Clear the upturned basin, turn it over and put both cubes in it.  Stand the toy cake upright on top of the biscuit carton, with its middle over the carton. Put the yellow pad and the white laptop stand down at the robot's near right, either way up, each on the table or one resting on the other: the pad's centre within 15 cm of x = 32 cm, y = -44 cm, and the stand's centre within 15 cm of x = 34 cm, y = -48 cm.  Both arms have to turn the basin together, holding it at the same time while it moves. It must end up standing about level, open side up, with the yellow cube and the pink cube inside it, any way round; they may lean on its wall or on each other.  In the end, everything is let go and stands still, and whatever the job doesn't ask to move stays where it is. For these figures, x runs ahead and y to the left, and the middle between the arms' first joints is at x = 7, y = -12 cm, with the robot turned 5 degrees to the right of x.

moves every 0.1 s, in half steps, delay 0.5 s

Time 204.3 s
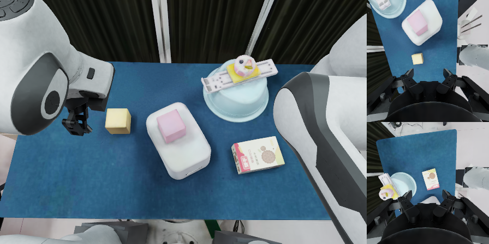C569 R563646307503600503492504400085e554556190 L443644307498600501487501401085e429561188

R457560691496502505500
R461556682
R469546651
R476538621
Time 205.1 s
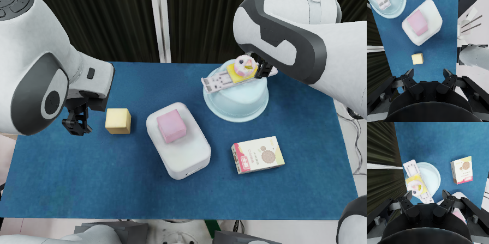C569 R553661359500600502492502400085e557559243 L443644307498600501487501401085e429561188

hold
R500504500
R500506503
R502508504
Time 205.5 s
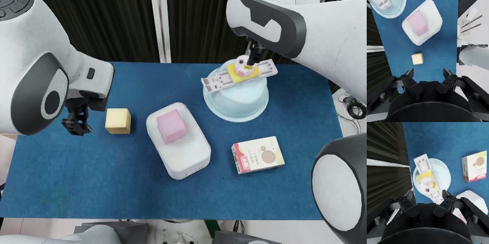C569 R551665368499600502492502400085e557564253 L443644307498600501487501401085e429561188

R502508504
R502506504
R502502501
hold
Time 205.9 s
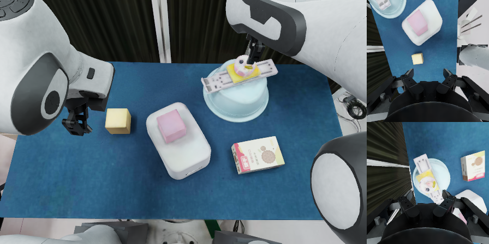C569 R551664368499600500491500400085e557564254 L443644307498600501487501401085e429561188

hold
hold
hold
hold
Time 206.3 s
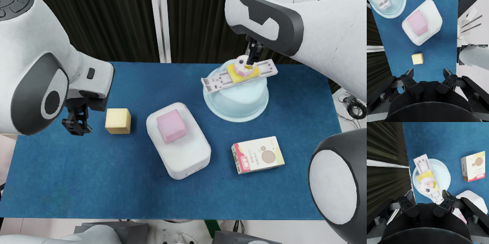C569 R551665369500600500491500400085e557564255 L443644307498600501487501401085e429561188

hold
R505520496
R510542497
R511562495
R510576497
R508578499
R508574499
R508564499
R508558499
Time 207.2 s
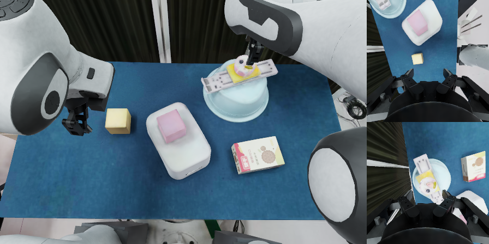C569 R551667368500600499491499400085e557565256 L443644307498600501487501401085e429561188

R510540497
R508526499
R508512499
R508506499
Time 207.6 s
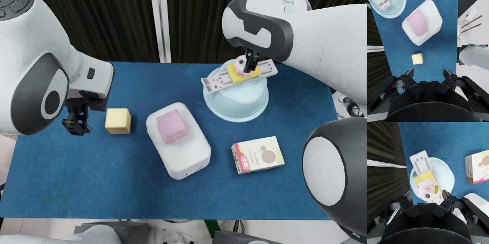C569 R551678368500600499492499400085e557567259 L443644307498600501487501401085e429561188

R508506499504502501460
R508506499503502500460
R508506496503500500460
R505504496502500501460
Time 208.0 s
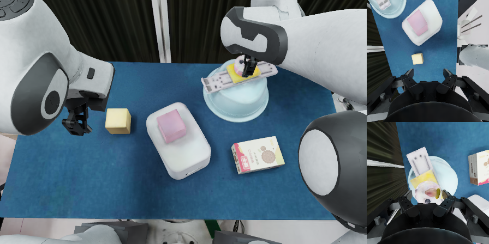C569 R551682368500600498492498400085e557569261 L443644307498600501487501401085e429561188

R505482494500500500460
R505460494500500500460
R504442491500500500460
R503428485
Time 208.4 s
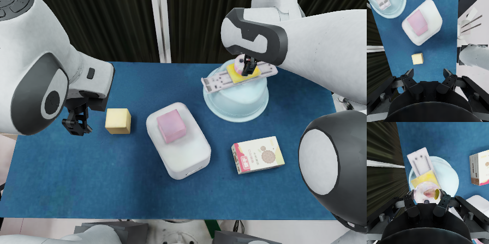C569 R552683369500600500491500400065e557569261 L443644307498600501487501401085e429561188

R505436452
R509450420
R516478373
R521500339
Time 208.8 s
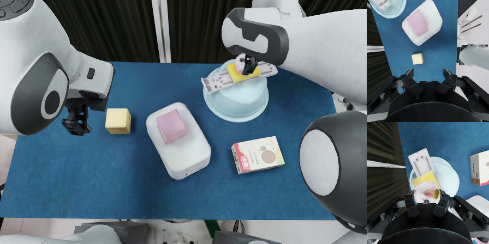C569 R552681369500600501491501400064e557568260 L443644307498600501487501401085e429561188

R524514317
R524520307
R524520304
R523520306502498504490
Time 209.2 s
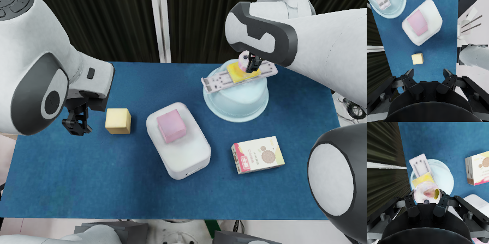C569 R554675363501600501490501400063e557563252 L443644307498600501487501401085e429561188

R522518310504498505490
R521518315504498505490
R518520333505498506490
R518520350505498506490
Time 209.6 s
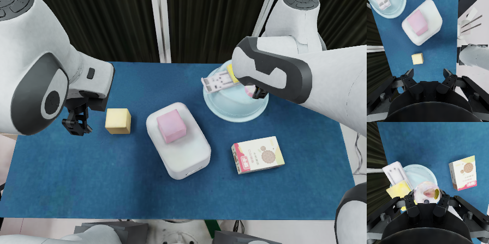C569 R558680338502600499490499400063e557557237 L443644307498600501487501401085e429561188

R511522394505500506490
R507524433505500506490
R502534470505500506490
R500544493502500507490
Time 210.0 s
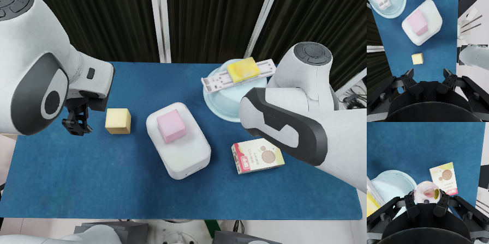C569 R562686311503600498491498400063e557553220 L443644307498600501487501401085e429561188

R500548503501500506490
R501552508498500506490
R502550511498500506490
R503546512496500505490
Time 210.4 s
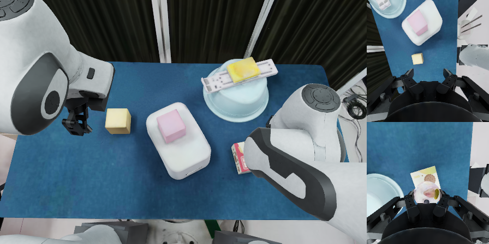C569 R564692296503600500491500400063e556552210 L443644307498600501487501401085e429561188

R503532512496500505490
R505520514
R507508515
R507502518
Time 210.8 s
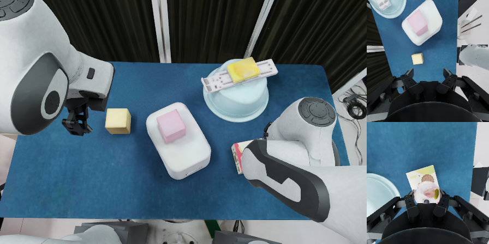C569 R563698295502600502491502400063e557552214 L443644307498600501487501401085e429561188

R507500518
R507500518
R505502516
R503504512
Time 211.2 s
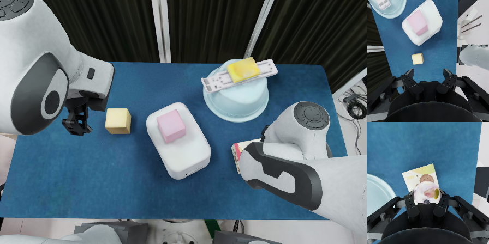C569 R563702295502600501491501400063e557553219 L443644307498600501487501401085e429561188

R501504506
R497504500
hold
R498498496
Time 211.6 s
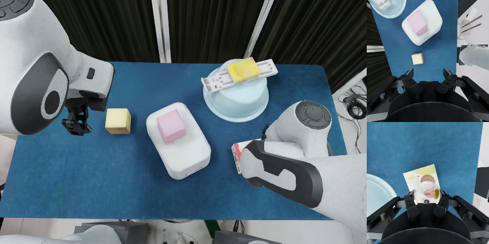C569 R564701296501600501491502400063e557553220 L443644307498600501487501401085e429561188

R498496496
R498496499
R498496499
R498496499
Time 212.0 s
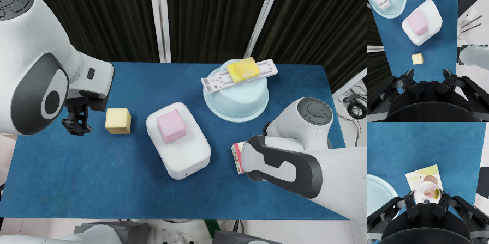C569 R564702297500600500491500400063e558553222 L443644307498600501487501401085e429561188

R498496499
R498496499
R498496499
R498496499500500500522
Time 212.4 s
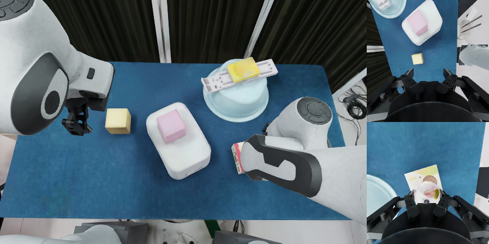C569 R564702297500600500491500400063e558553222 L443644307498600501487501401085e429561188

R498494499500500500522
R498494499500500500522
R498494499502500501514
R498474499
R498452499
R498424499501498498500
R498402499503496500500
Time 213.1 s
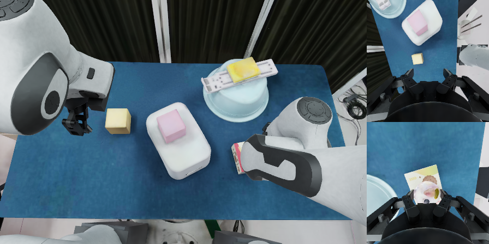C569 R564702297500600499491499400083e558553222 L443644307498600501487501401085e429561188

R501400523503492500500
R504408545504488498500
R508428590503482500500
R513450628500478500500
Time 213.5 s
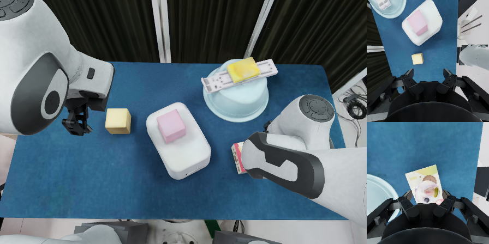C569 R564698297500600499491499400085e557553217 L443644307498600501487501401085e429561188

R518472659498476499500
R522494680496476499500
R524512691491476499500
R526520695491476499500
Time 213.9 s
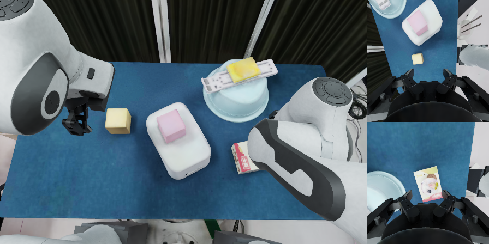C569 R564683302500600501497501400085e556552208 L443644307498600501487501401085e429561188

R527522698491476499500
R527518698492476497500
R525514689492478497500
R526512682494478498500
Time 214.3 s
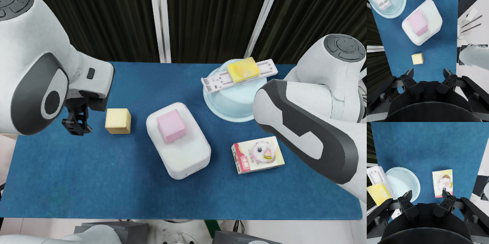C569 R566673323499600504510504401085e557553218 L443644307498600501487501401085e429561188

R524516651495482496500
R522520623497486498500
R518526577497492498500
R516526546
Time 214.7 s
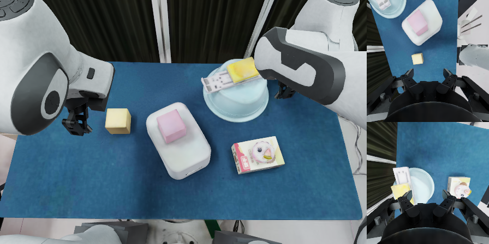C569 R569671350499600502522502403085e559558240 L443644307498600501487501401085e429561188

R512526524
R512524514
R513522509
R513524509
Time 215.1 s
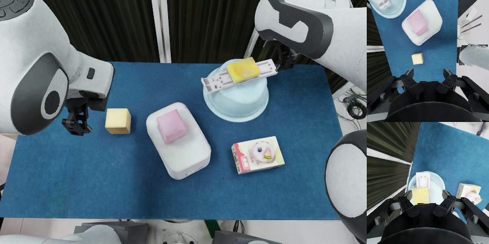C569 R570669368498600502531502405085e561564254 L443644307498600501487501401085e429561188

R513522509
R511518508
R509512509
R506504505
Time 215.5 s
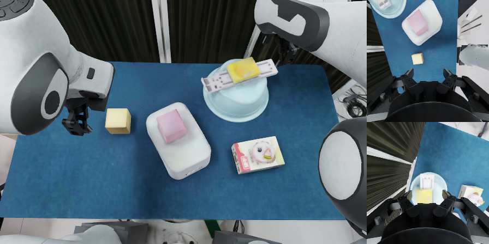C569 R570670370498600501531502405085e561566257 L443644307498600501487501401085e429561188

R505498504
R503494500
R502494497
R502496497
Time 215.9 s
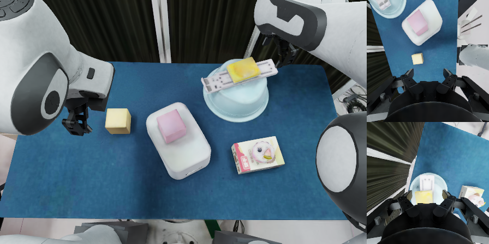C569 R571673371498600500531500405085e561567259 L443644307498600501487501401085e429561188

R501496496
R499496494
R499496494
R498496496
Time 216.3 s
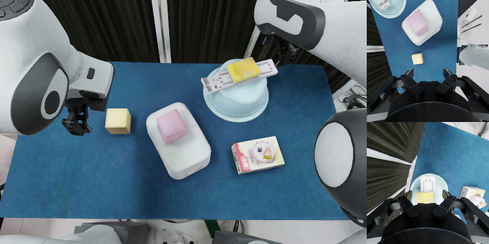C569 R572673371499600500531500405085e562568260 L443644307498600501487501401085e429561188

R498496496
R498496496
R498514499
R498534503
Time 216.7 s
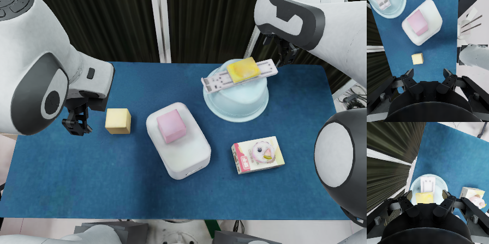C569 R572673371499600500531500405085e562568260 L443644307498600501487501401085e429561188

R498554503
R498570506
R500574507
R500572507
R500566507
R500562507
R500558507
R501556506
